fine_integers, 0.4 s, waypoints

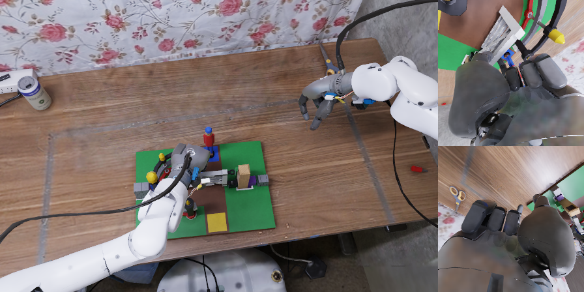R 553 -296 213, -33 -7 -94, -94 -2 33, 31, tips -69 -144 225, -65 -185 228, -24 -140 128, -9 -151 127, 10 -155 115. L 488 16 118, 0 1 -100, 100 -7 0, 11, tips -62 162 205, -62 182 206, -31 151 116, -11 156 108, 6 158 101. Camera 112 38 1037, 45 -8 -89, -17 -98 0
55341,-29625,21348,20408,-19809,-2699,3096,-6890,-14405,22511,-6485,-18508,22754,-2377,-14007,12762,-890,-15123,12686,1004,-15476,11525,48809,1615,11788,-22886,-21355,-107,1121,-6235,16201,20455,-6228,18213,20556,-3053,15118,11552,-1073,15588,10822,593,15821,10119

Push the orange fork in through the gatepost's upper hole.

56954,-43847,17131,20075,-18006,2746,4008,-7014,-14167,22551,-6625,-18894,22827,-2378,-14008,12759,-891,-15124,12686,1004,-15476,11525,48806,1602,11806,-22892,-21334,-88,0,-6240,16190,20462,-6221,18200,20551,-3054,15119,11551,-1076,15592,10813,591,15826,10111
